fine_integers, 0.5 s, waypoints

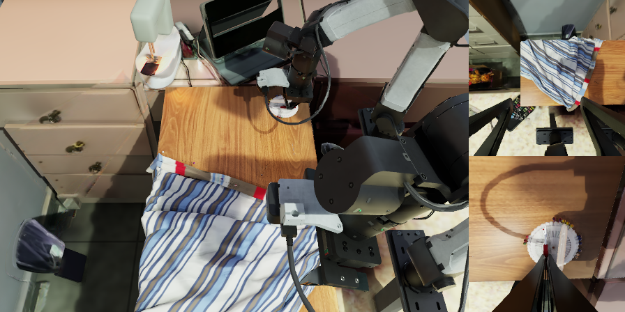R 222 -277 21, 11 -2 -99, 0 -100 2, 6. L 274 212 307, 47 -1 -88, 1 -100 1, 98. Camera 368 405 797, 0 -56 -83, -100 0 0
22213,-27737,2125,31176,73,1774,581,27434,21220,30732,30364,238,7632,9820

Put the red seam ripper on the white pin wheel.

22331,-27574,2227,31340,25,1981,0,27435,21220,30736,30360,225,7655,9820
